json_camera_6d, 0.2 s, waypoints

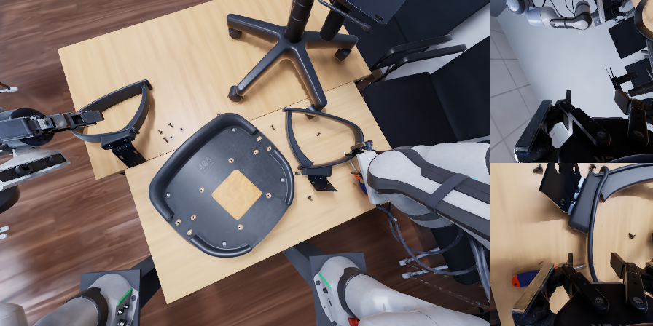R 365 1 667, -20 -1 98, -33 -94 -7, 62. L -305 -86 370, 98 -13 -15, 10 -33 94, 71. Camera 742, 3 -18 -98
{"right": {"position": [0.365, 0.001, 0.667], "rotation": [-0.922, 0.340, -0.183, -0.332, -0.940, -0.074], "gripper": 0.062}, "left": {"position": [-0.305, -0.086, 0.370], "rotation": [0.171, 0.934, 0.313, 0.104, -0.333, 0.937], "gripper": 0.071}}

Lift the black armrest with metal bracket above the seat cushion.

{"right": {"position": [0.364, 0.000, 0.667], "rotation": [-0.922, 0.341, -0.182, -0.332, -0.940, -0.080], "gripper": 0.062}, "left": {"position": [-0.296, -0.097, 0.360], "rotation": [0.207, 0.927, 0.312, 0.245, -0.358, 0.901], "gripper": 0.071}}
